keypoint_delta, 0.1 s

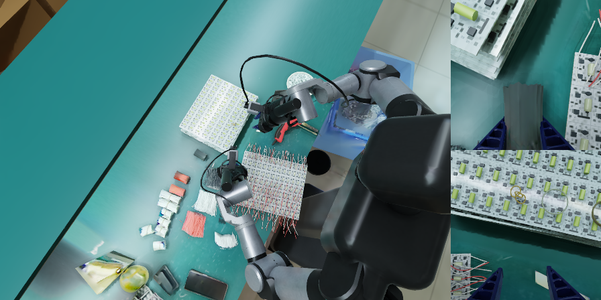R 127 1010 409, -49 86 11, 23 0 97, 40. L 35 1123 256, 3 79 62, 100 0 -4, 29. Camera 1143, 0 96 28, 100 0 0

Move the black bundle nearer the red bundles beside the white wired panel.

R500500500499500496501500504 L499500500518500500487500502
